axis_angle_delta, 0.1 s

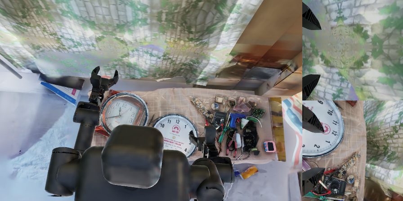R 260 -302 173, 66 11 -75, 11 -99 -4, 78. L 587 220 223, 96 -16 -23, -16 -99 1, 94. Camera 2 -45 1420, 32 1 -95, 6 -100 1

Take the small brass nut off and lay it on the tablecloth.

right position: 0.1 2.7 -2.0; rotation: 0.09 0.88 -0.46 7.9; gripper: 6.2
